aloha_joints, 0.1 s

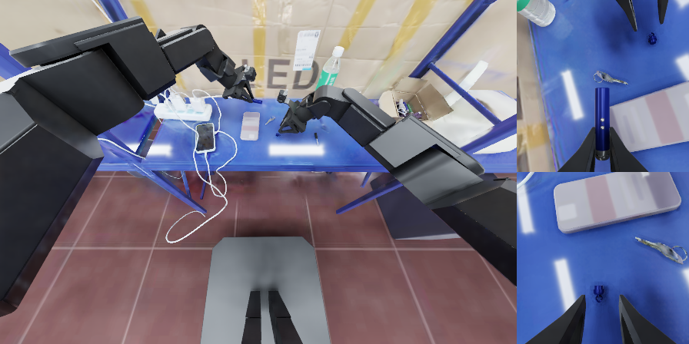R joints -50 24 50 -70 -53 42 58, 635 -65 44, 18 58 -80, 96 -30 0, 29. L joints 79 -16 -80 43 -1 -63 21, 721 55 107, 11 -63 -77, -86 33 -39, 11. Torso joints 100. Base. Camera 218 29 446, 49 0 -87, -1 -100 0
[1.377, -0.276, -1.399, 0.750, -0.015, -1.098, 0.370, 0.11, -0.870, 0.427, 0.869, -1.214, -0.923, 0.736, 1.013, 0.29, 0.100, 0.000, 0.000, 0.000]

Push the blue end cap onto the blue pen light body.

[1.377, -0.276, -1.399, 0.751, -0.016, -1.098, 0.370, 0.00, -0.870, 0.426, 0.869, -1.211, -0.921, 0.736, 1.006, 0.30, 0.100, 0.000, 0.000, 0.000]
